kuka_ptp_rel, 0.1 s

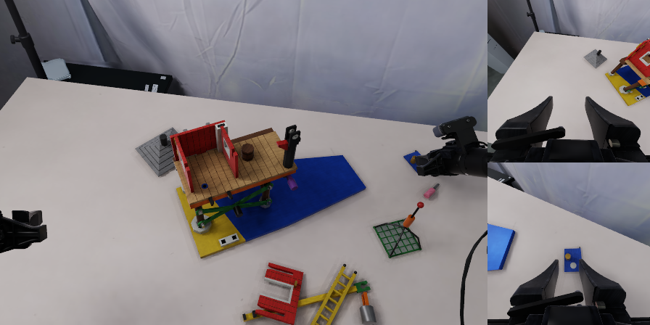R joints -20 145 -112 50 46 -82, 586 -390 52, 60 35 -72, 51 -86 0, 35. L joints 26 43 -31 -18 43 25, 212 347 214, 70 11 -71, 16 -99 0, 58. Camera -16 -55 734, 60 10 -79, 16 -99 0

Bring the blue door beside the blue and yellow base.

R: PTP_REL {A1 0.13, A2 0.44, A3 -0.42, A4 0.03, A5 -0.03, A6 -0.15}
R: GRIP(35.6)
L: GRIP(58.5)
